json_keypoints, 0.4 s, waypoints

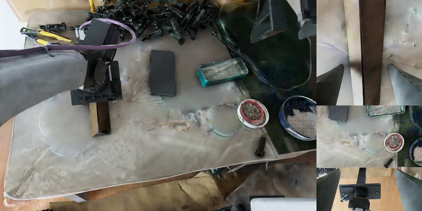R 273 -281 329, 50 -3 -87, -4 -100 1, 87. L 376 29 17, 42 -1 -91, -5 -100 -1, 72. Camera 60 1 563, 43 -21 -88, -23 -97 12
{"right": {"points": [213.0, -277.2, 432.5, 275.0, -227.2, 328.0, 270.7, -334.2, 329.2]}, "left": {"points": [326.1, 30.2, 126.2, 374.3, -17.3, 16.9, 378.4, 74.6, 17.6]}}

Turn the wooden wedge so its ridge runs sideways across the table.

{"right": {"points": [213.0, -277.2, 432.6, 275.0, -227.2, 328.1, 270.8, -334.1, 329.2]}, "left": {"points": [326.1, 30.5, 125.3, 374.3, 0.3, 15.7, 376.9, 58.2, 16.3]}}
